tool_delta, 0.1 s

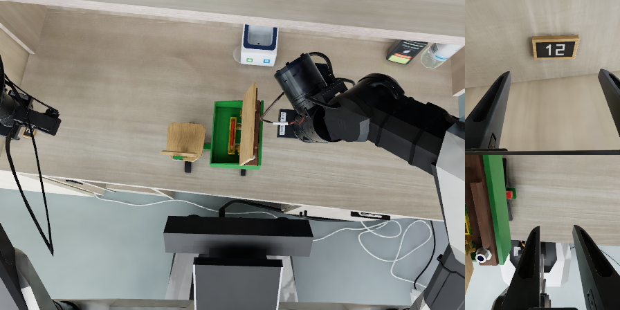R 130 604 200, -2 96 28, 100 4 -6, 27. L -520 772 267, -25 96 7, -27 0 -96, 74. Camera 830, 0 97 23, 100 0 0

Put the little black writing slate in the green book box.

R500500500500500500501 L499501506500500500501
